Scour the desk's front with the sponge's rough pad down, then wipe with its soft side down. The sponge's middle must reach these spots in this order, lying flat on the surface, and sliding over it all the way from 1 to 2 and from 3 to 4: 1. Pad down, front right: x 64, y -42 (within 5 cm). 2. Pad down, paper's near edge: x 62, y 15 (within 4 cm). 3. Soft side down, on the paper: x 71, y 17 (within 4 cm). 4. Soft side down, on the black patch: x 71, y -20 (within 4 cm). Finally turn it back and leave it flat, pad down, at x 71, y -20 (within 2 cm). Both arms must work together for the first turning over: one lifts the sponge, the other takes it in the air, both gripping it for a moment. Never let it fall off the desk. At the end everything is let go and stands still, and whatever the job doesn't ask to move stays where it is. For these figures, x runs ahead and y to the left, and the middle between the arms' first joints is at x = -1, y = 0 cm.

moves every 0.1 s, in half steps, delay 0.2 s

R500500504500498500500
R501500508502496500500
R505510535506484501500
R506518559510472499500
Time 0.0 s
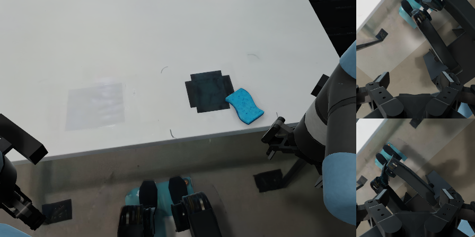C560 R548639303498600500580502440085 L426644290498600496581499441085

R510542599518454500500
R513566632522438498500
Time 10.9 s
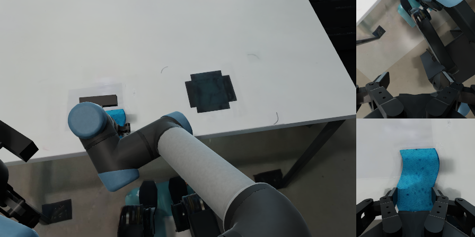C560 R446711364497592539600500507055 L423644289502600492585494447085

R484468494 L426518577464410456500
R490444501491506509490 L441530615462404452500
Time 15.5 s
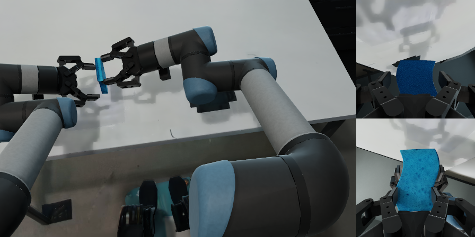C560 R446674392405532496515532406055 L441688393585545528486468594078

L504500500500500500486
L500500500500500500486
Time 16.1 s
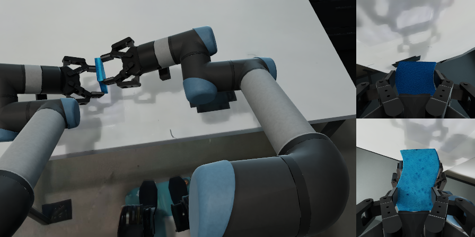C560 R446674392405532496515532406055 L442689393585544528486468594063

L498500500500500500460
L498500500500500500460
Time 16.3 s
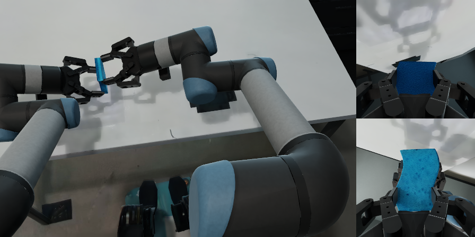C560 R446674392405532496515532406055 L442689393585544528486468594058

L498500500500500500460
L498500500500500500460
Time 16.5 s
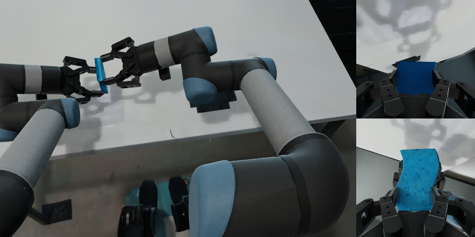C560 R446674392405532496515532406055 L442689393585544528486468594057

L498500500500500500460
L498500500500500500460
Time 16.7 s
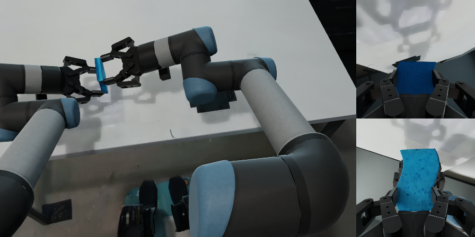C560 R446674392405532496515532406055 L442689393585544528486468594056

R500500500500500500530 L498500500500500500460
R502500500500500500530
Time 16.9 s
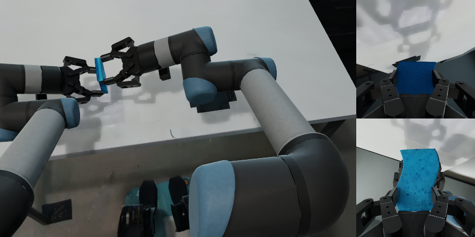C560 R446674392405532496515532406055 L442689393585544528486468594056

R506498501500500500530
R512498501500500500530
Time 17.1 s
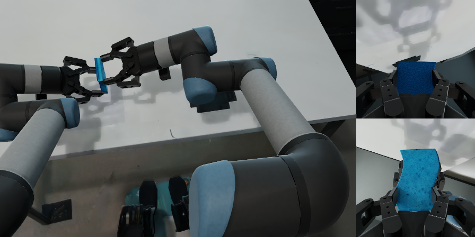C560 R446674392405532496515532406055 L442689393585544527486468594056

R536490501500500500529
R560484502500500500514 L500500500500502502490
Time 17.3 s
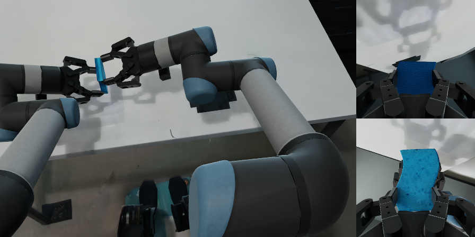C560 R446674392405532496515532406063 L442689393585544527486468594056

R598480501500502500500 L498504500505508513490
R633478499498504500500 L498506500510514523490
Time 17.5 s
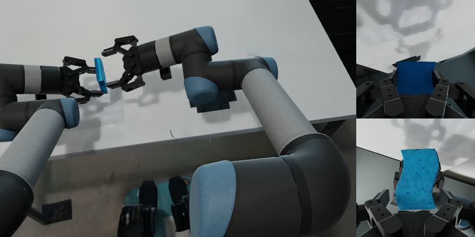C560 R448673392405532496515532406085 L442689393585544527486468594056

R669484494498510500500 L494512501520528542490
R698490491498514500500 L492516501528538561490
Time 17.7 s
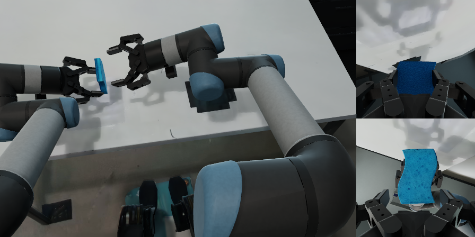C560 R452672392405532496515532407085 L441689393585546527488468594055

R718498487500522500500 L488522501537550578490
R733504484500526500500 L484528500544558589490
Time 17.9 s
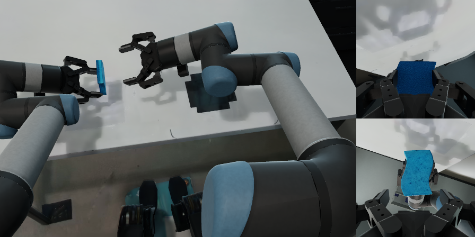C560 R462670392405532497514532406085 L441691393582551525494465593055

R739508481500532498500 L482532502545564597490
R743510481500534498500 L478534502546566601490
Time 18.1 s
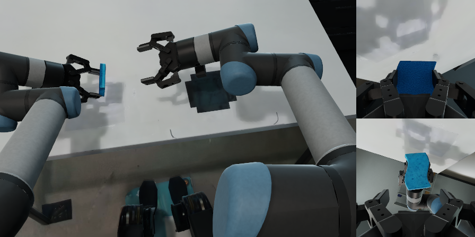C560 R474670392405532501510532406085 L440693394576562521508458591055

R743512479500536498500 L476536504548566603490
R743512479500536498500 L475534506548568603490
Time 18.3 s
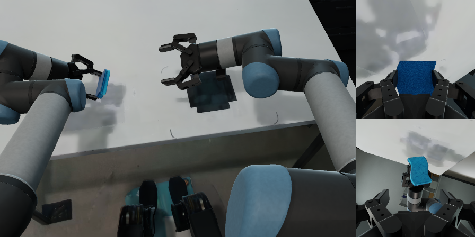C560 R489670391405532507504533406085 L439695394565574519528454584055

R743514479500536498500 L475534508548568605490
R745514480500536498500 L475536508548566605490
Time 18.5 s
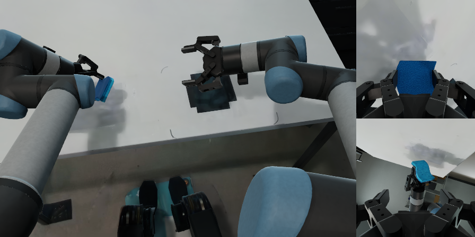C560 R503670390406532514497533406085 L437698394550584518549455574055

R743514479500536498500 L479542508546564601490
R743514479500536498500 L481546506547562599490
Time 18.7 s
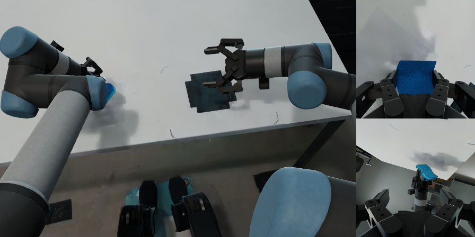C560 R518670390408532521490533406085 L435701394534592521568461562055

R725512480500532500500 L485546505540554584490
R709512480500530500500 L490546503533546572490
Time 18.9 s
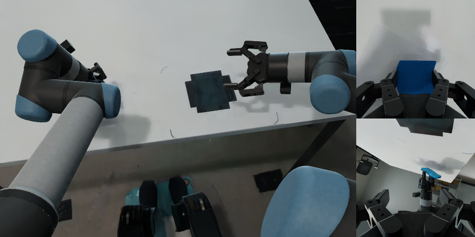C560 R532671389410533528483534407085 L434704395517595527583472548055

R664510484498524500500 L496538502523532550490
R624508486498518500500 L498530500517522534490
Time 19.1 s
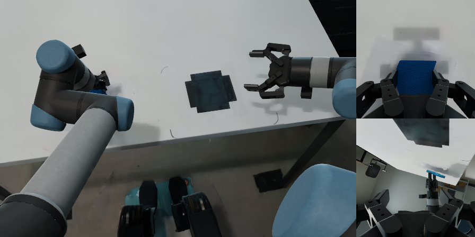C560 R546671388412533535477534409085 L432707395502594534592485535055

R579508490498512500500 L502524498510512519490
R547506492498506500500 L504520498505506511490
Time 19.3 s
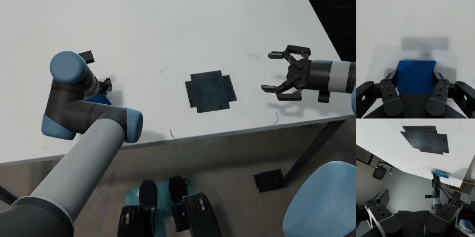C560 R557672387414533540472534410085 L432710396494592539596495527055

R525506494 L504516498504504504490
R512504497 L504514498
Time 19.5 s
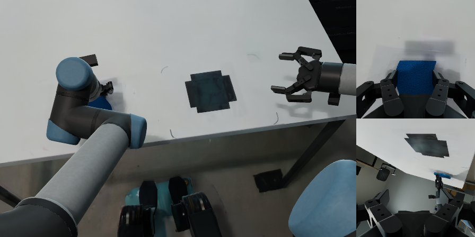C560 R563672386415533542469534411085 L431711396491590542597499524055

R506504497 L504512498
R504504498 L504510496
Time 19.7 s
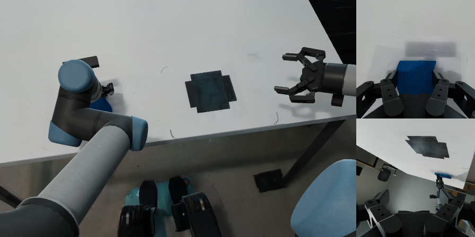C560 R564672386416533543468534411085 L431712396490590543597500524055

R504504498 L504508496
L504508496
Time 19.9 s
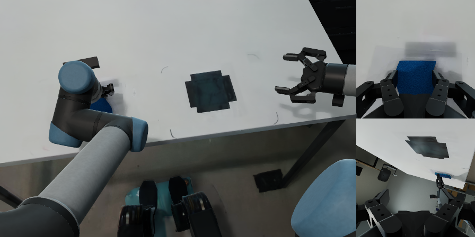C560 R565672386416533543468534411085 L431712396490590543597500523055

L504508496
L504508496
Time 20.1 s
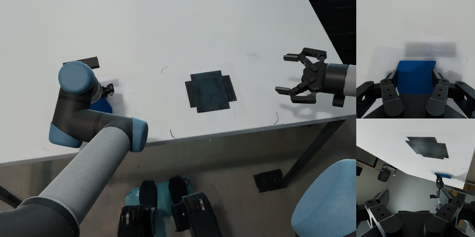C560 R565672386416533543468534411085 L431712396490590543597500523055

L504508496
L504508496
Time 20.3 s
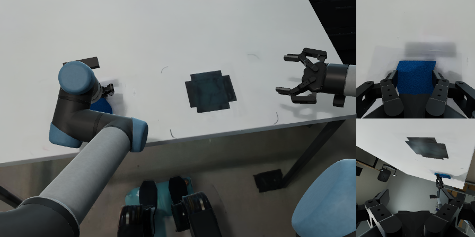C560 R565673386416533542468534411085 L432712396490589543597500523055

L504506496
L504506496
L504506496
L508506497
L512504497
L534504499498502500490
L556504501498504500490
L596504507498508500490
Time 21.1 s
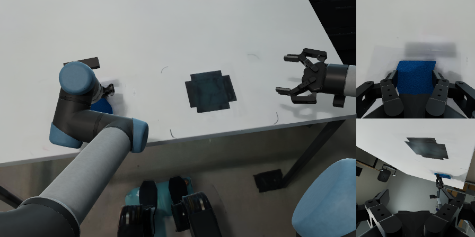C560 R565673386416533542468533411085 L432712396490589544597500523055

L628504510498510500490
L657504513498514500490
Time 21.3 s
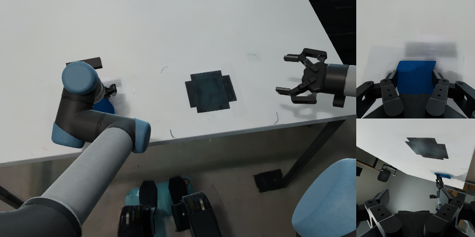C560 R565673386416533542468534411085 L434712396490590543597500522055

L675504515498516500490
L687504516500518500490
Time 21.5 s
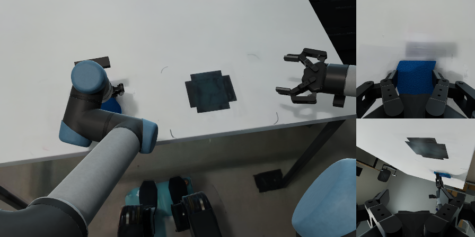C560 R565673386416533543468534411085 L441712397491590543598500521055

L693504517500518500490
L697504517500518500490
